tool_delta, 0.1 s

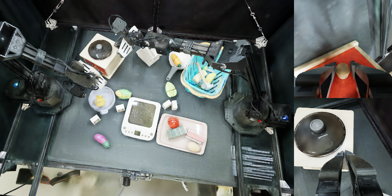R -134 753 561, -71 61 35, 43 -1 90, 0. L -249 823 465, -19 75 63, -72 -54 43, 23. Camera 877, 2 93 36, 100 -2 0

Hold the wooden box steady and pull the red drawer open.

R488499505500497501500 L518498491502500500477
